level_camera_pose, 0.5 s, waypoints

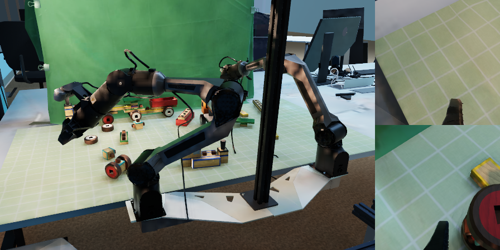R 215 409 1381, 22 71 67, 95 0 -31, 79. L -311 312 738, -72 68 14, 21 2 98, 52. Camera 499, 0 36 93, 100 0 0
R554602595522571567595500469079 L422578434428568514521502598052

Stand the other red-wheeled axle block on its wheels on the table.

R555606599526571565593500462078 L422577435427567515521502598052
